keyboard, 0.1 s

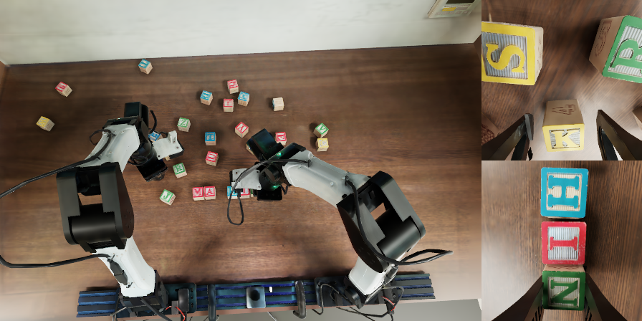R 39 878 253, -27 96 -2, -7 0 100, 29. L -255 883 314, 0 100 -2, 56 -2 -83, 57. Camera 908, -1 93 36, 100 1 0

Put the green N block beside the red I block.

R> x15
